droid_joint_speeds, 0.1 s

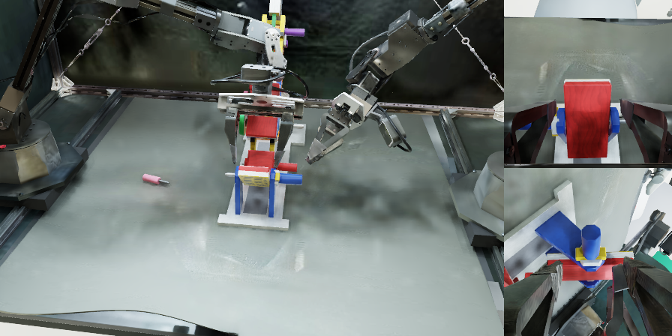R joints -27 2 43 67 55 120, -1 -101 115, -61 50 -61, -71 -1 71, 44. L joints 13 32 -11 -42 84 112, -39 -3 123, -71 3 -70, 2 100 2, 66. Camera -745 -87 587, 82 11 -56, 13 -99 0

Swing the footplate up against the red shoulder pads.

[0.00, 0.00, 0.00, 0.00, 0.00, 0.00, 0.33, 0.05, 0.01, -0.08, 0.01, 0.08, -0.02, 0.00]
